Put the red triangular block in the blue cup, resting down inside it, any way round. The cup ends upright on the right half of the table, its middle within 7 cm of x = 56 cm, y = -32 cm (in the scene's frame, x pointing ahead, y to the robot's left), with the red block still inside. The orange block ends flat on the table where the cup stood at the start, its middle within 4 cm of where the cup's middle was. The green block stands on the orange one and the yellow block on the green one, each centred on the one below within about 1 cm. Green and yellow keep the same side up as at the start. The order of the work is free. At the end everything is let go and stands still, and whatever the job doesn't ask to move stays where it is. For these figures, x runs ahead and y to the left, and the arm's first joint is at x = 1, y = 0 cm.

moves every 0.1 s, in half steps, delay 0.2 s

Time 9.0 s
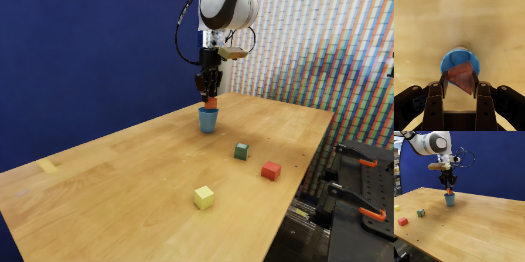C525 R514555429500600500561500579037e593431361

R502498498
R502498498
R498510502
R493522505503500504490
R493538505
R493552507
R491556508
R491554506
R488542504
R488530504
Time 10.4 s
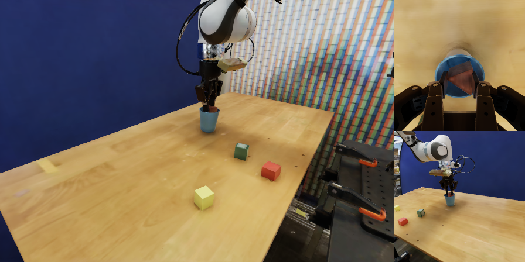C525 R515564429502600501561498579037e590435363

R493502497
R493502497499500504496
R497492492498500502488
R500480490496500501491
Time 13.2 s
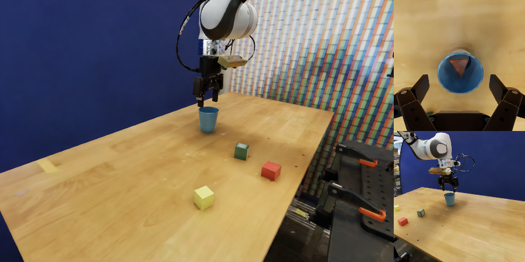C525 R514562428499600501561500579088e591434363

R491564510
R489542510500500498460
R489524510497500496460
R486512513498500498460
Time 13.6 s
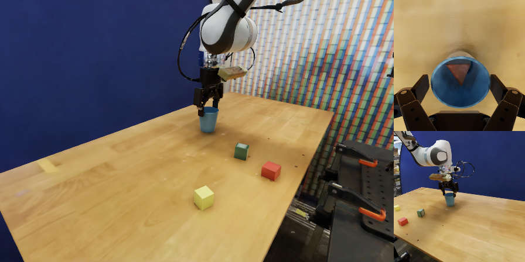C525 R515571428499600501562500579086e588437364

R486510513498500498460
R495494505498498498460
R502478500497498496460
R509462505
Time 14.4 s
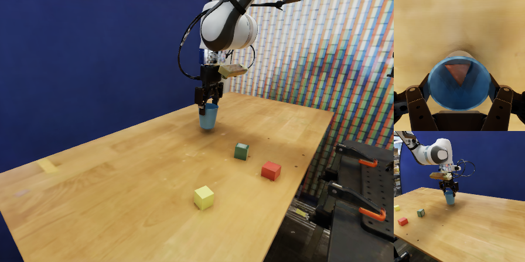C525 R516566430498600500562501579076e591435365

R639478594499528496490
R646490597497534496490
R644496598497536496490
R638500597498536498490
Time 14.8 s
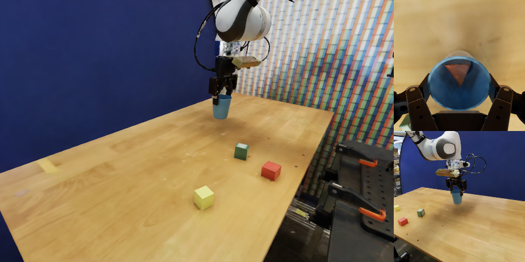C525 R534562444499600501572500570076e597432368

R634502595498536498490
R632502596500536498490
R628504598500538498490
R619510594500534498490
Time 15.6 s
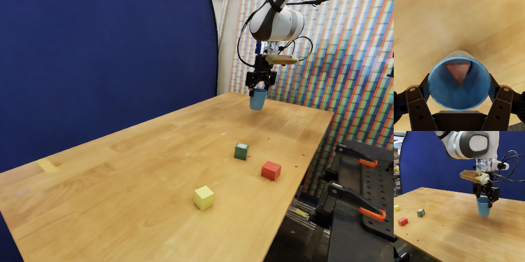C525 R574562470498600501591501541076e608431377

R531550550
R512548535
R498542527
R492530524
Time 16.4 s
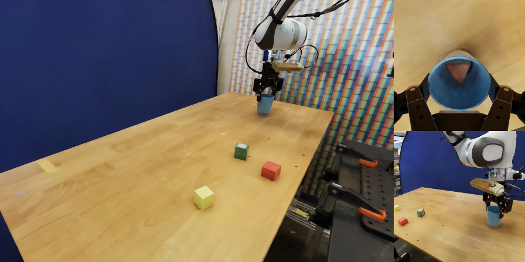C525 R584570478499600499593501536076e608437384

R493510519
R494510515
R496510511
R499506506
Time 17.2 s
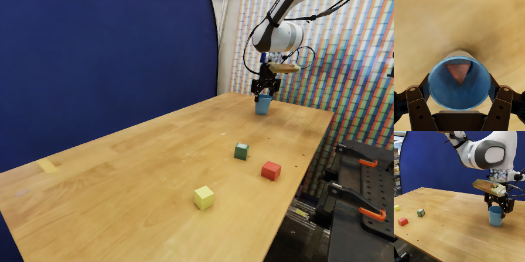C525 R582571481500600500593500537076e607440386

R503498495
R504496497
R502496498
R502496498
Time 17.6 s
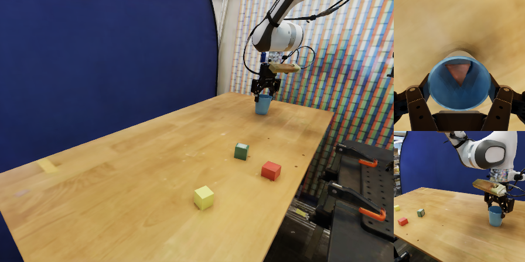C525 R583571481500600499593500537076e607440386

R499496496
R499496496
R499498496
R499498496
R502498498
R502498498
R502498498500502500514
R501496496500502500512
R499494496500502500512
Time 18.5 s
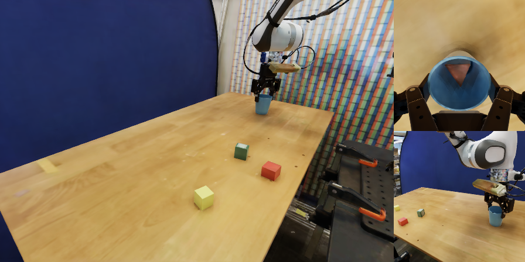C525 R582571480500600499593500537076e607440385

R499492496500502500506
R501478496
R501466496
R500444486
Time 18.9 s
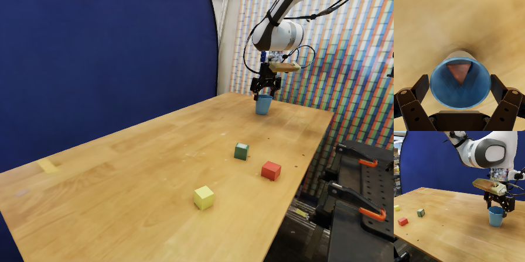C525 R582570481500600500593500537088e607439385

R498426476
R489424437502498498500
R483428401502496498500
R476450358501490496500
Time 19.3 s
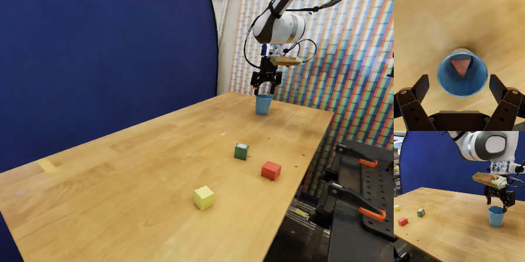C525 R581563480499600499593501537088e608435381

R473466328501486496500
R471486316504482497500
R471496314506480499500
R471506316508480499500
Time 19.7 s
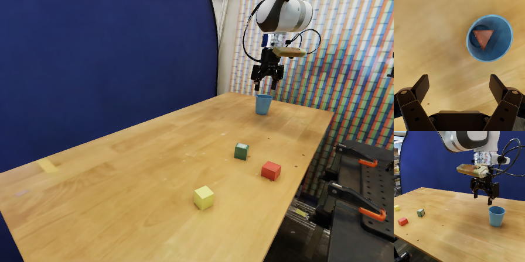C525 R575555458500600497590502543088e612424368

R470510321508480501500
R468514323508480501500
R465516327509478503500
R464518332509478503500
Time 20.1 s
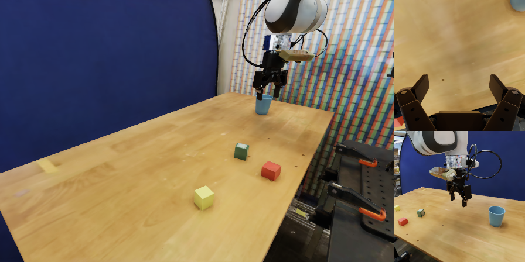C525 R570557433501600496586501552088e616417358

R462518334509478503500
R460518336509480505500
R458518337509480505500
R459520339509480505500
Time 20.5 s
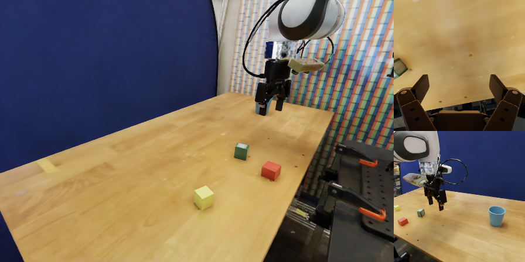C525 R564562405502600496579501561088e619414349

R457520339509480505500
R457524353509484505500
R459528365509488507500
R464534394507492507500
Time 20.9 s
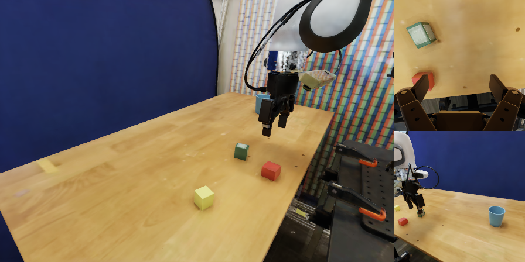C525 R559567379503600497572501569088e620412343

R468540418505496505500
R472540452505498505500
R474540476505500503500
R476530492
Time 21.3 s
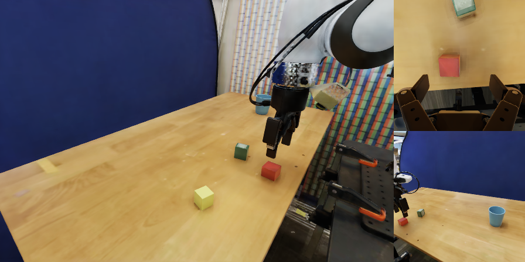C525 R556571360502600498569500573088e616413339

R478520500
R476512502503500506500
R474506504503498506500
R474506504503498506500
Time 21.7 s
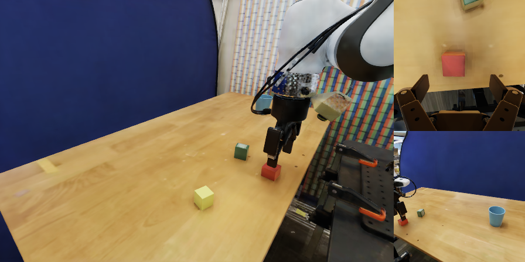C525 R556574359503600499569499573088e613414340

R474506502503498506500
R478506502
R484506501
R492504501
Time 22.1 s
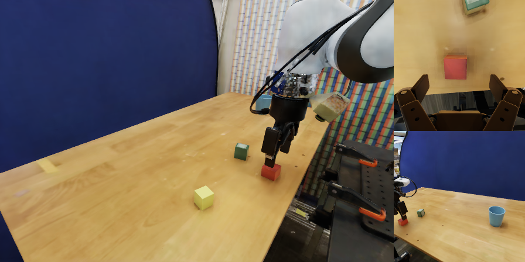C525 R554574359501600500568500573088e612414340

R496502503
hold
hold
hold
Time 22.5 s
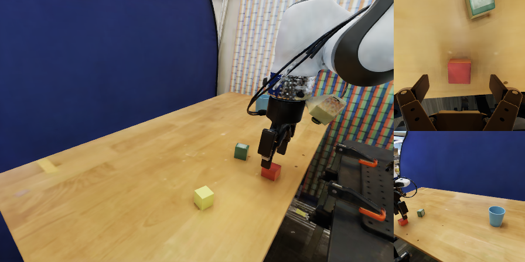C525 R553575359500600500568500573088e610415341

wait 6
R502506500
R502516498
R502530498
R502544498
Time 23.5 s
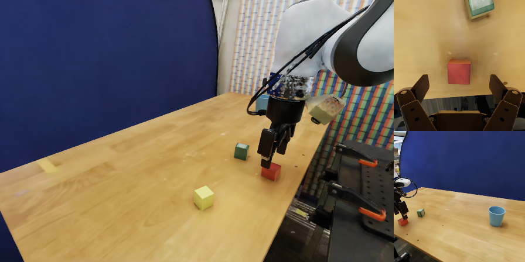C525 R553575359500600500568500573088e609415342

R502544500
R502540500
R498528502
R497518505
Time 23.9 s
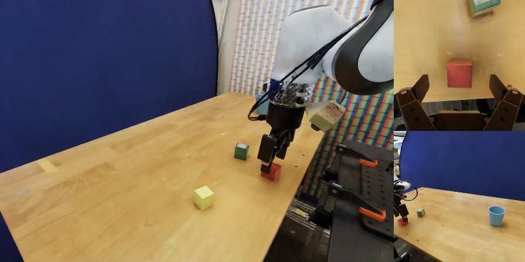C525 R553579358500600500568500573088e607417343

R495510507500502500460
R497506507500502500460
R497506507500502500460
R499506504500502500460
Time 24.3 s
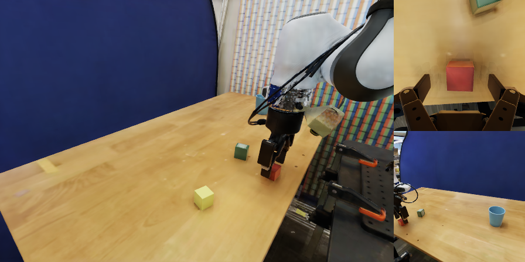C525 R553581358500600500568500573079e604418344

R499506504500502500460
R499506504500502500460
R501504504500502500460
R500504502500500500461
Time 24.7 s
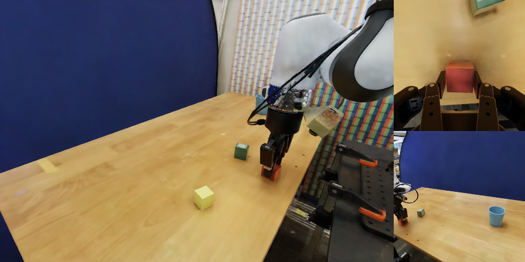C525 R553582359500600500568500573041e604418344

R500504502500500498461
R502502500500500498461
R502486500
R502470500
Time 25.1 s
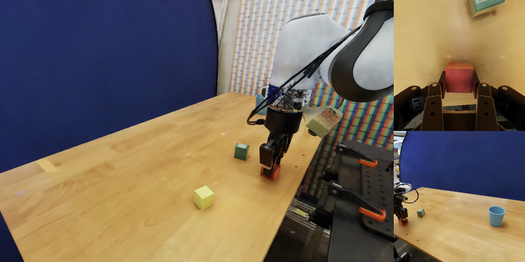C525 R553582359499600500569500573038e604418344

R495438509
R491406518500498498490
R474392551500492500490
R463390579500486500490
R448414614500480500490
R436442638500476498490
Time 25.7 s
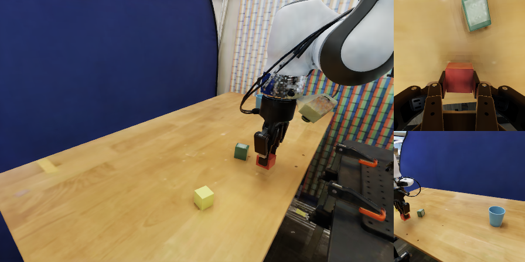C525 R549574364500600500569500573038e609416343

R426476652497472496490
R419502656497470496490
R411526657495470495490
R406538654495470495490
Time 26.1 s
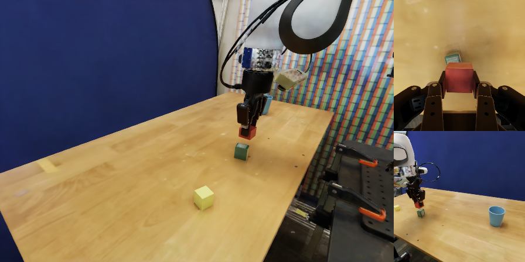C525 R539565385498600502562499579038e611416346

R405544648495472495490
R404542642495472497490
R413542624493476497490
R421540609493482497490
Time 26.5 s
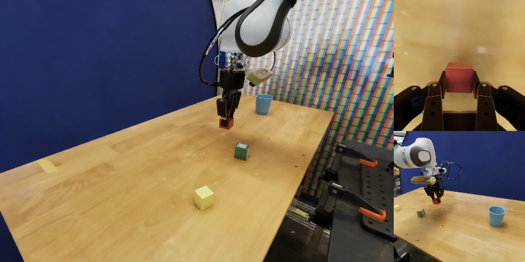C525 R528569409499600503552498586038e599425358

R438542579493486497490
R448542553494490499490
R464534524494492499490
R475524506494494499490
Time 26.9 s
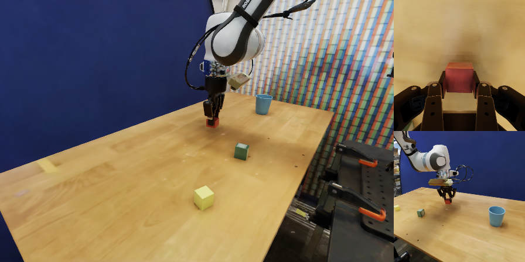C525 R519577426500600502546498589038e591437368

R483506497494494499490
R488496492494494501490
R492496487494494501490
R494496487494494501490
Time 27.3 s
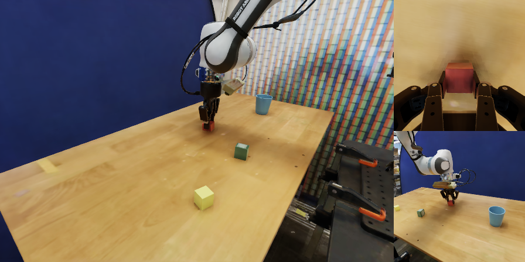C525 R516582430500600502545498589038e588443371

R494496487494494501490
R494496487494496501490
R494496487494496499490
R496496488
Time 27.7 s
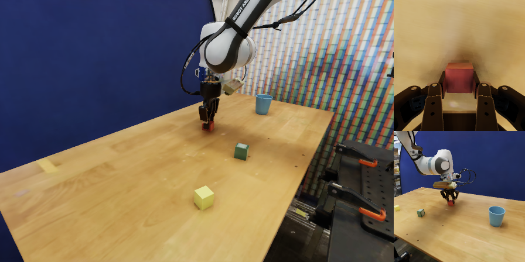C525 R516582430500600502544498590038e588443371

R497496492
R500496498
hold
R500496502
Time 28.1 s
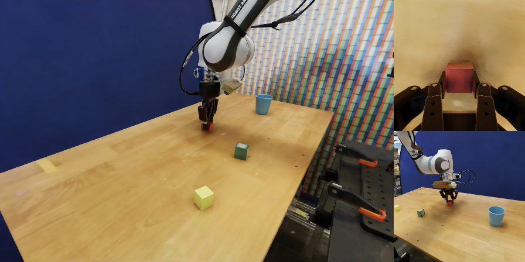C525 R515582428500600500543500590038e588443372

R500496502
R500496502
R500496502
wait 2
R500498502502500500540
R502498502502500500540
R502494500502500500540
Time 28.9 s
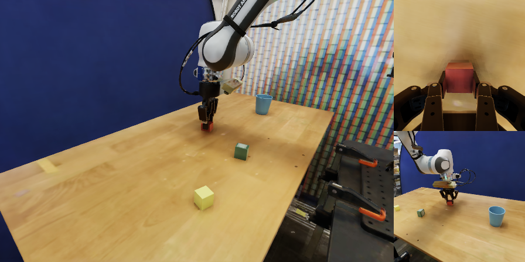C525 R515581428500600499543501590038e588443372

R502492500502500500540
R502480500502500500531
R502466500502500500522
R507456493502500500512
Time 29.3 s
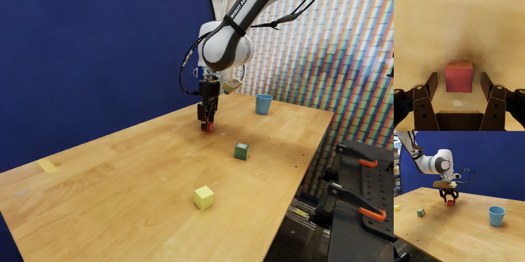C525 R515581428500600499543501590071e588443372

R512448486
R529448453
R547452419
R568458375
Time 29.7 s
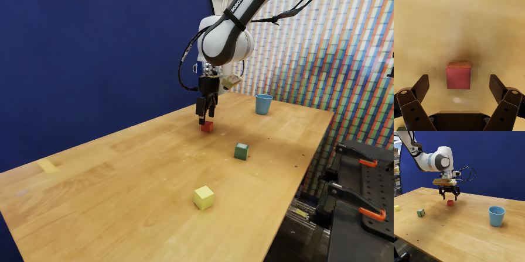C525 R514576428500600500542500591088e590439370

R582462346
R590464333
R597464328505504503500
R595470342505504503500
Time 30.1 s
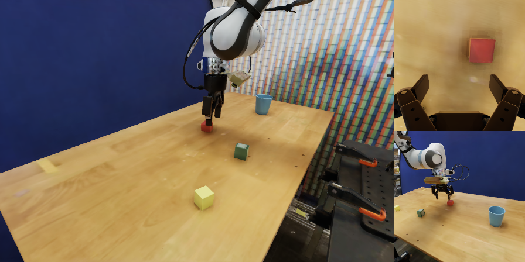C525 R521573411502600498541501591088e594431363

R591474355505506505500
R576486384507506505500
R563498406507504505500
R545506440507504505500
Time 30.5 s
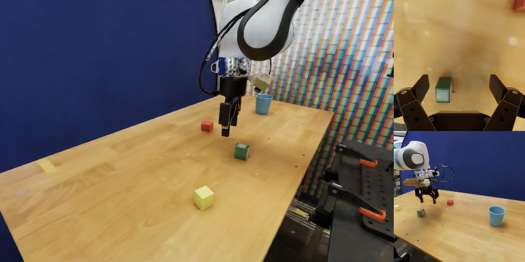C525 R531571391502600497541502591088e600423354

R529510465505504505500
R518506485505504505500
R509498494505504505500
R504496497505504505500
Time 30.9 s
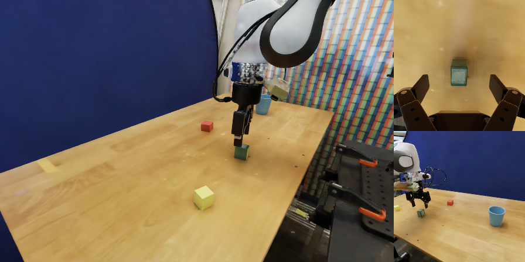C525 R537573381502600498542501591088e603420350

R502494498505504505500
R502494498505502505500
R504494497505502503500
R506494497
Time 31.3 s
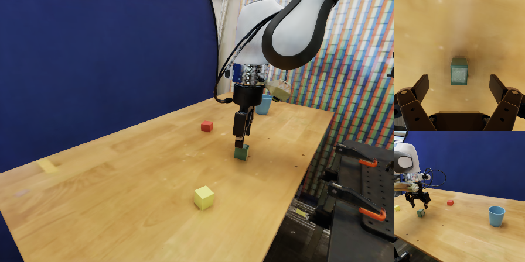C525 R538574381502600498542501591088e603420350

R504492497
R502492498
R500494498
hold
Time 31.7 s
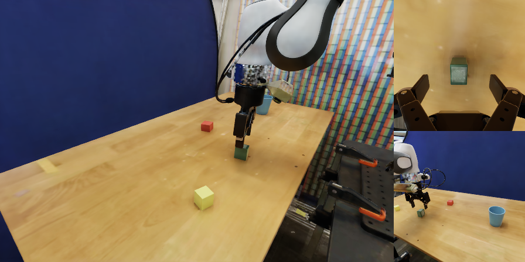C525 R538573381500600500543500590088e604420350

hold
hold
hold
hold
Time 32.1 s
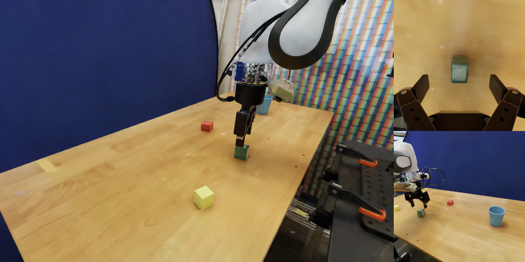C525 R538573381500600500543500590088e604419350

R500512502
R498522500
R498536500
R496550503
R496550503
R497546505
R495534505
R491524508
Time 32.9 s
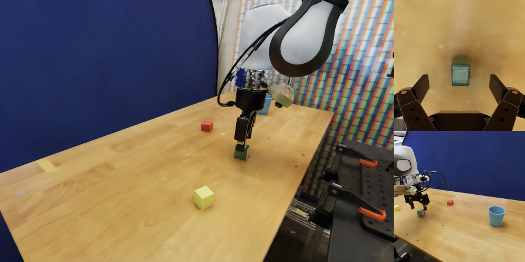C525 R539577380500600500542500591088e602421351

R489516510502502500460
R489512510502502500460
R489512510500502500460
R492512512500500500460
